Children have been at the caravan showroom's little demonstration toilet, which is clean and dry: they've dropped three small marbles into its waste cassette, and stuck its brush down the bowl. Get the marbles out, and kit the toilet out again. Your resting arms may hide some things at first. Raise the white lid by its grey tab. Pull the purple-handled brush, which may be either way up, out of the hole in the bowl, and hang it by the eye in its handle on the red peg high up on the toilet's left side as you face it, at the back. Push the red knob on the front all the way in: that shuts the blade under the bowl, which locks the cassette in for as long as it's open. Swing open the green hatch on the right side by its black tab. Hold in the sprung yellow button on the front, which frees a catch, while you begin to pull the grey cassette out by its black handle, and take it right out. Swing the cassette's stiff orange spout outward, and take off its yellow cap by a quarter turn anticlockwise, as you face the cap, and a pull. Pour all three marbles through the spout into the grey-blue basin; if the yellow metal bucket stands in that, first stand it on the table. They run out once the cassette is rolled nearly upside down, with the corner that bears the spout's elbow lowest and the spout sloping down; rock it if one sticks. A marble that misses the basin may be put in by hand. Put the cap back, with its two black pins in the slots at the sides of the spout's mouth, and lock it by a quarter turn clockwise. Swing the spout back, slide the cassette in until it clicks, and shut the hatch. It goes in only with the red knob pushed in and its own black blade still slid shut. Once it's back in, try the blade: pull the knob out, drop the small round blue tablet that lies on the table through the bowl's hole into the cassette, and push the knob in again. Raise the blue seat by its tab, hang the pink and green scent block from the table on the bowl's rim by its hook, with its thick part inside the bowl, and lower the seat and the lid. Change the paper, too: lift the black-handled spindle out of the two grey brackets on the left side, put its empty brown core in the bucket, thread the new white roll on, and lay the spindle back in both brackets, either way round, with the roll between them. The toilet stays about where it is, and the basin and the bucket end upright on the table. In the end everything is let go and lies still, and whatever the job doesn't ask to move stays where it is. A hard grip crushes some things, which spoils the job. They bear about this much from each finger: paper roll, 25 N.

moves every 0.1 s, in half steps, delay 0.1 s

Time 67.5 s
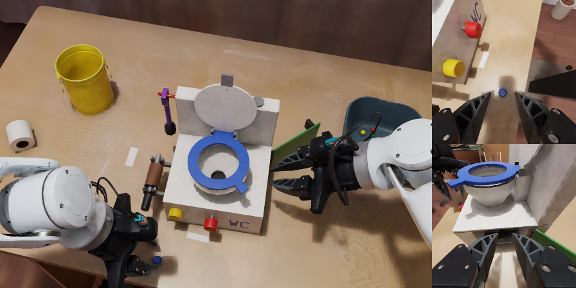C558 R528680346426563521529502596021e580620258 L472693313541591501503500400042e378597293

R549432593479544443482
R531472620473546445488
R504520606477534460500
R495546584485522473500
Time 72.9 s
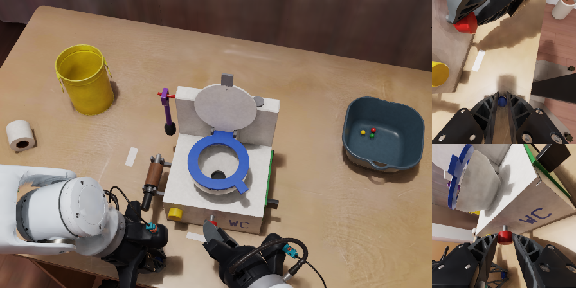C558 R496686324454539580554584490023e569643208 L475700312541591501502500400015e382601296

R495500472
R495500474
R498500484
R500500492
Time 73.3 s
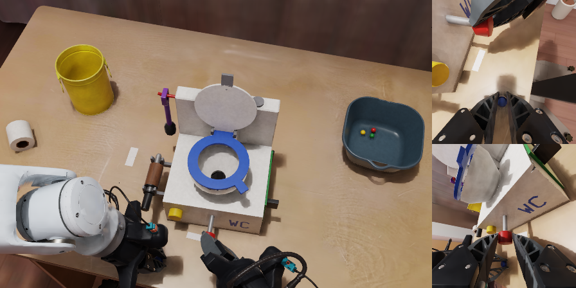C558 R495686319454539580554583490023e570642205 L475700312541591501502500400015e382601296

hold
hold
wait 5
L498484500
L498468500
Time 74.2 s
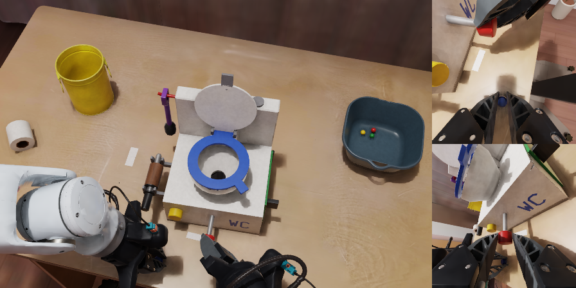C558 R495686318454539580554584490023e570642204 L475700312541591501502500400015e382601296

L506426507502494500490
L511390512502490500490
L523374525504488499490
L529374532504486499490
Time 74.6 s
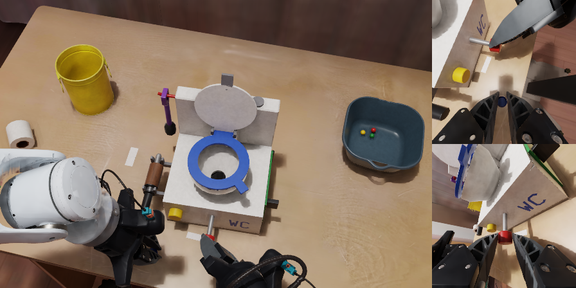C558 R495686318454539580554584490023e570642204 L475685313539592502508498400015e379596295

L541382545504482499490
L547390556504480499490
L563410570504480501490
L569428585505476503490e577432567
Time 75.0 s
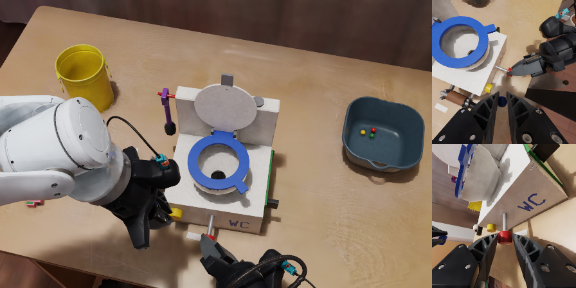C558 R495686318454539580554584490023e570642204 L482663322537593507523498403015e384590299

L575460592503472505490
L580482595503470503490
L568506571500474502490
L553514553500476502490e574474531
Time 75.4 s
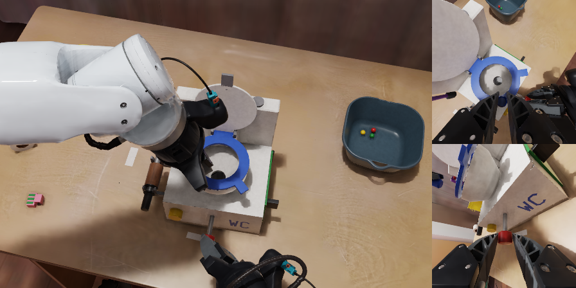C558 R495686318454539580554584490023e570642204 L497657339532594514543499410015e400582311

L527512524499488502490e543474516
L505500511
L501496504
hold
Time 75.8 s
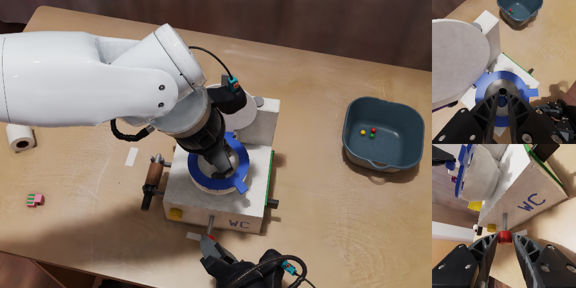C558 R495686318454539580554584490023e570642204 L501659344530594516550499413015e408580314

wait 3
L502508500
L502518500
L503538497500498500490
L504552499e518496506
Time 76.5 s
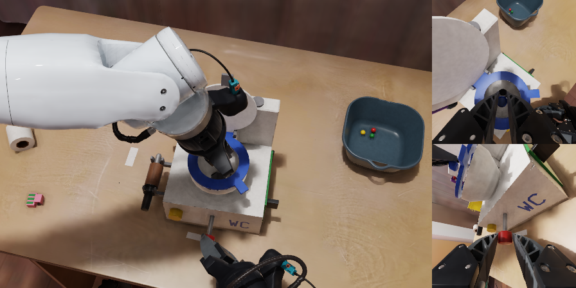C558 R495686318454539580554584490023e570642204 L502660344530594517549500413015e409580314

L501552498e520492505
L495542503
L499530502
L500524498
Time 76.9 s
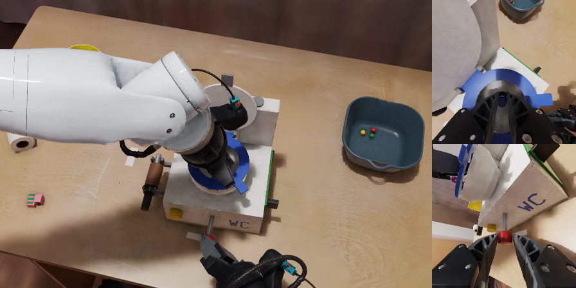C558 R495686318454539580554584490023e570642204 L502670344530594517550500413015e412580315

L500512500e507492502
L500504500e506488500
L499498502500498500514
L500500502500498500509
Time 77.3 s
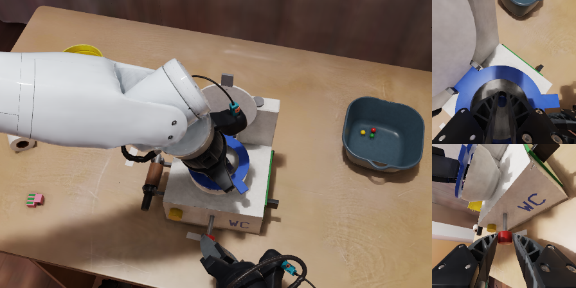C558 R495686318454539580554584490023e570642204 L502672344530594517550500413015e413580316

L500500500500498500506
hold
hold
hold
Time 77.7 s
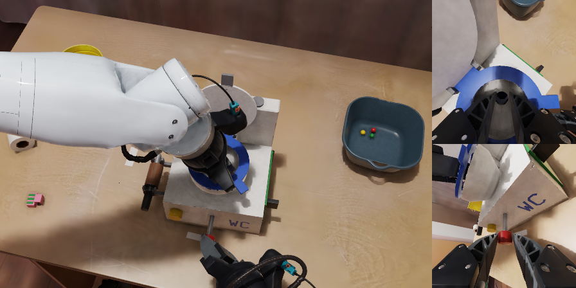C558 R495686318454539580554584490023e570642204 L502672344529594517551500414023e413580316

L500476500
L500452500
L501436504
L501436504
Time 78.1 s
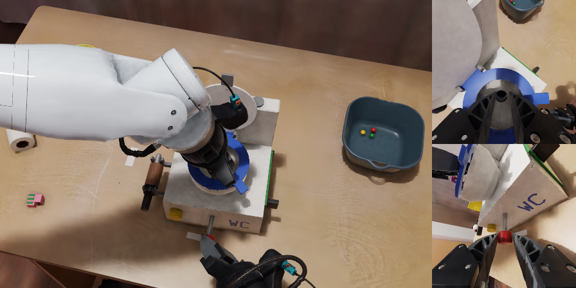C558 R495686318454539580554584490023e570642204 L502666344529594517551499414023e412577315

L500462502e499466494
L500486502e501478498
hold
hold
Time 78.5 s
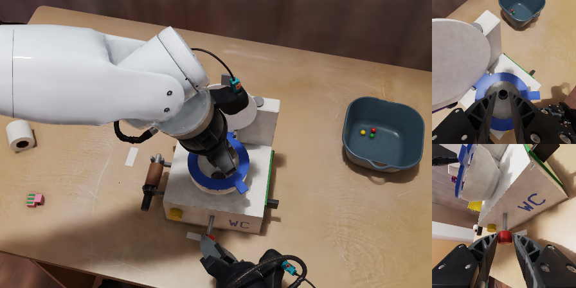C558 R495686318454539580554584490023e570642204 L502660345529594517551500414023e411572314

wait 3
R500500506 L489478499
R501500512 L480456501
R502498524 L434444507503498495506
R504498532 L394442506504498493506
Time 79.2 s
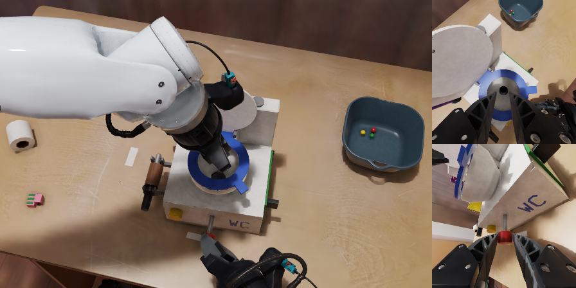C558 R495686319454539580554584490023e570642205 L500656344529594517551500414023e410570313

R503498534 L369466503506492492508e373488425
R502498532 L367488497506486492505e378504411
R502500522 L365514489506480492507
R499500513 L369526488506478490505
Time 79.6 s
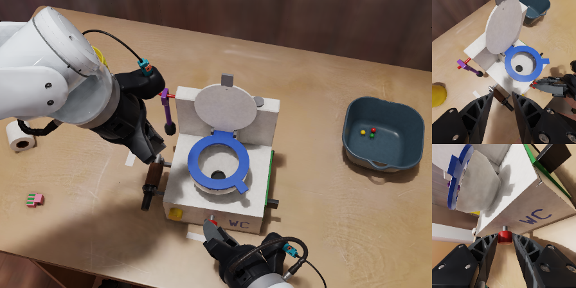C558 R496686325454539580554583490023e568644209 L476649344533592522554500416032e386569299

R498500507500500500516 L374542483505474488507
R497498505500500500516 L374550483507470488505
R497498503500500500511 L381564479509466487507
L385572478509462487505
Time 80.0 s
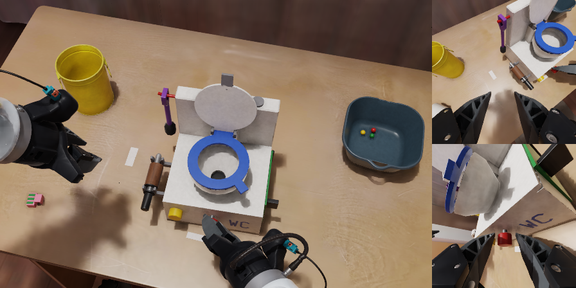C558 R497686326455539580554583490037e568644209 L447657342535587536571501429042e365584272

R508490482 L392584474512458489506
R519482462502498500500 L396592473514452488500
R538474453511474472489 L407606468514446490500e497496441
R550468454521454445489 L413614468516442492500e499482496
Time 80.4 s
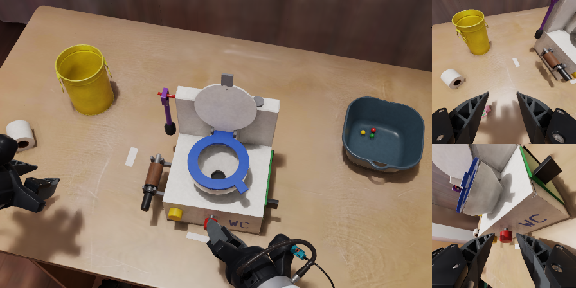C558 R499683322453539579558582494035e573640207 L426673340528577557590501456048e360593250

R559456479533444434480 L435602465511454495500
R550454493537438435486 L457580470506468499500
R545452515539436436484 L482540486502484500500
R540454527540436438491 L494516491
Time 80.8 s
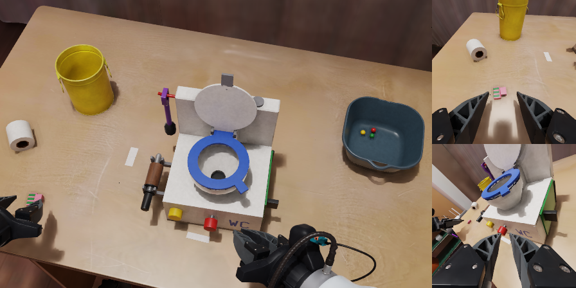C558 R509676317443545569580550533015e587625210 L415689336512570570599499484048e360591254

R534454543540442446491
R527458549538448453500
R515476533520472474500
R506492515505496495500
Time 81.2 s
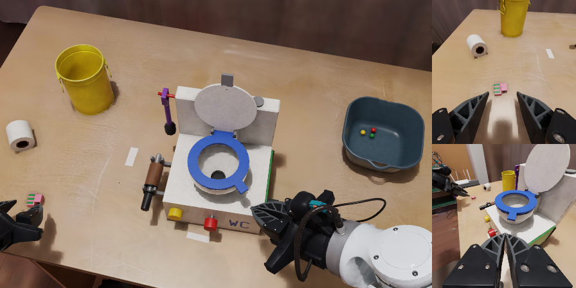C558 R515667325435553555565501576000e593618220 L414691335511571569599499485048e360590255

R498504499
R498502499
R497502497
R497504497
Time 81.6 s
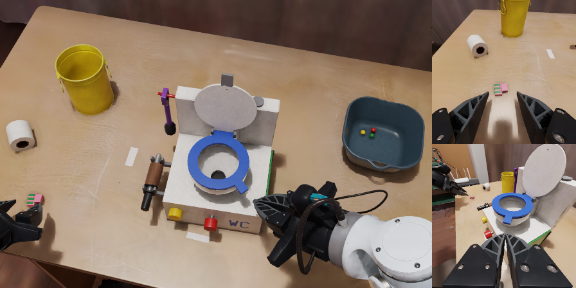C558 R516666326435553555564500577000e593618221 L414691335511571570599499485048e360590255

R500504498
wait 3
R488500511
R478500526
R474496536
